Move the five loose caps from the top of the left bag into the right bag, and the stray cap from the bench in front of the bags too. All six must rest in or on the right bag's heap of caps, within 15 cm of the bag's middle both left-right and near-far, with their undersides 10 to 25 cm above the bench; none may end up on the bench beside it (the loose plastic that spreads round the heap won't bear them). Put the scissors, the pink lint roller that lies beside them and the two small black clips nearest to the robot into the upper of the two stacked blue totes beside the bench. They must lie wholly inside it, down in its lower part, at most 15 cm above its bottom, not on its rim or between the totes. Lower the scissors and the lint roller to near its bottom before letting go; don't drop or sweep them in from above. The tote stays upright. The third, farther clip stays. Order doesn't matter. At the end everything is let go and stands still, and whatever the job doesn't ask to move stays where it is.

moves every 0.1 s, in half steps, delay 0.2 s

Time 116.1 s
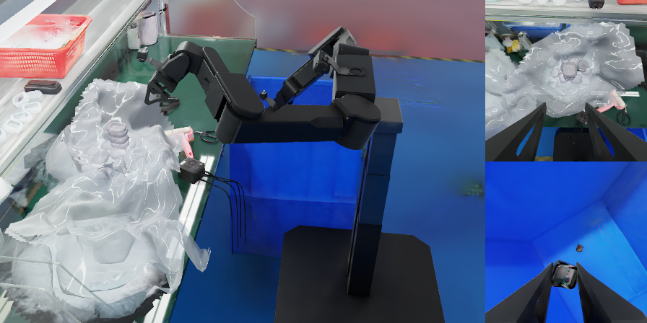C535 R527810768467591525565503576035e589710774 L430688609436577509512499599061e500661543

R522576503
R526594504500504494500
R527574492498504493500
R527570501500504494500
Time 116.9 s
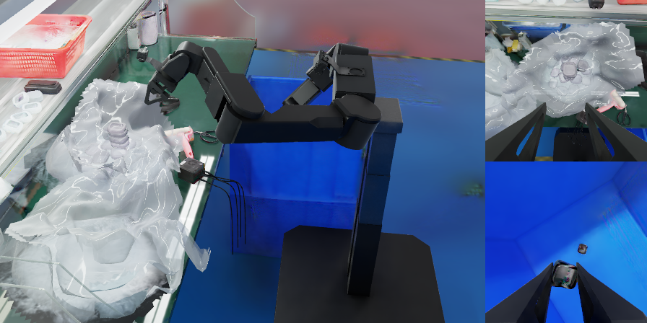C535 R528831770468592525566503575035e587726770 L430688609436577509512499599061e500661543

R526576504
R533592508501504494500
R530574495500504494500
R527568499
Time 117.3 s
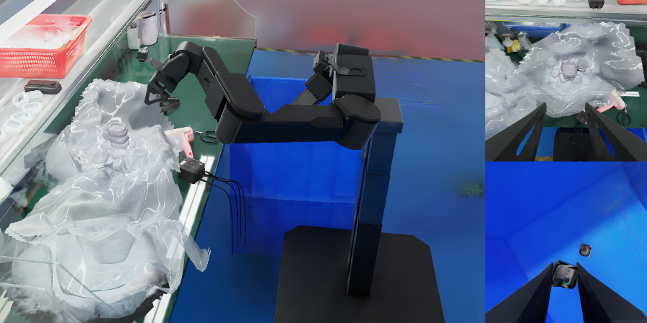C535 R529843770468592524566503575035e585734766 L430688609436577509512499599061e500661543

R524574504
R529588509501504494500
R526568496500502494500
R518548502
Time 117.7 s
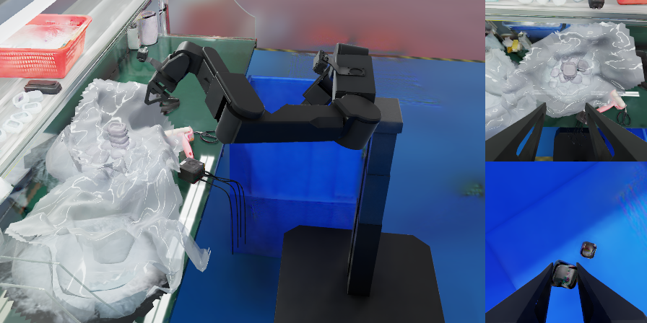C535 R532858770470592523566503575035e582744761 L430688609436577509512499599061e500661543

R508536508
R507526512504504499521
R505520495500502498521
R502510490500500500515
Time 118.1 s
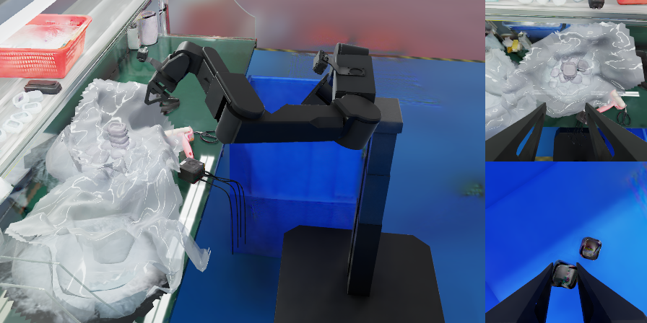C535 R534864771471593524567501574038e581750757 L430688609436577509512499599061e500661543

R502508492
R502508492
R502508490
R504508493
